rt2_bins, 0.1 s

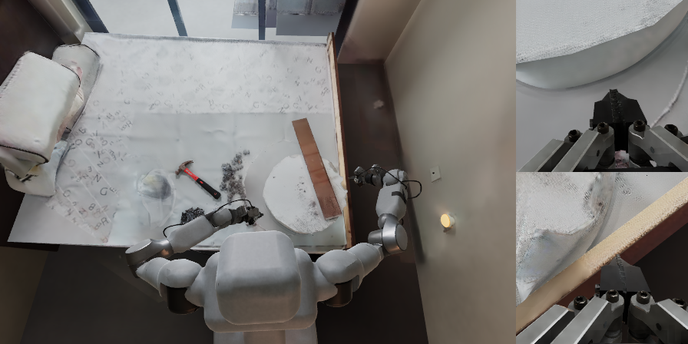R 496 -525 89, 34 36 -87, 73 -68 0, 0. L 316 -23 89, 16 -62 -77, -97 -24 -1, 0. Camera 31 -10 1487, 36 0 -93, -5 -100 -2

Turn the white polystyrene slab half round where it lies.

0 115 124 128 127 129 126 255 142 134 129 129 126 132 255
